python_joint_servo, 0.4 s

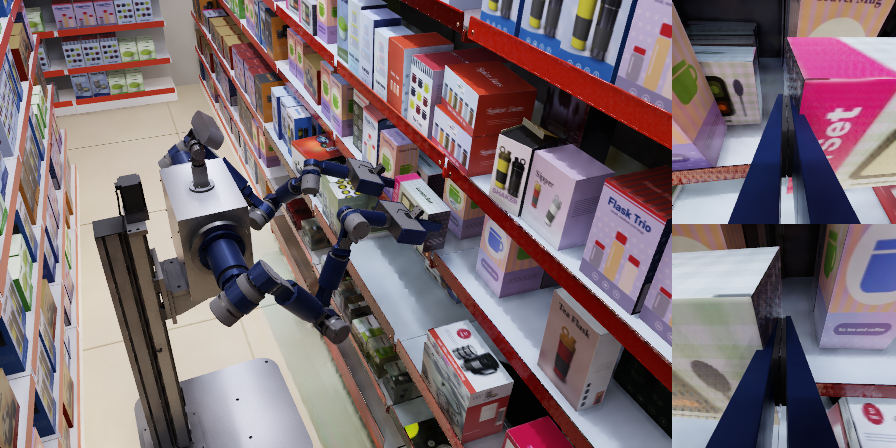R joints -55 100 79 -120 -15 88 7, 669 -209 476, 93 0 -36, -1 -100 -3, 0. L joints -126 -117 142 -92 34 84 -41, 681 36 477, 92 -16 -36, -16 -99 3, 0. Torso joints 554. Base. Camera -140 -1387 1442, 32 76 -56, 92 -39 0
right.servo_j([-0.965, 1.744, 1.372, -2.102, -0.254, 1.536, 0.114])
right.gripper.move(0.000)
left.servo_j([-2.207, -2.044, 2.480, -1.611, 0.602, 1.470, -0.717])
left.gripper.move(0.000)
torso.move(0.554)
base.move(0.000, 0.000, 0.000)

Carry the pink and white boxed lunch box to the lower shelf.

right.servo_j([-0.987, 1.748, 1.348, -2.174, -0.261, 1.591, 0.106])
left.servo_j([-2.165, -2.049, 2.542, -1.687, 0.651, 1.552, -0.722])
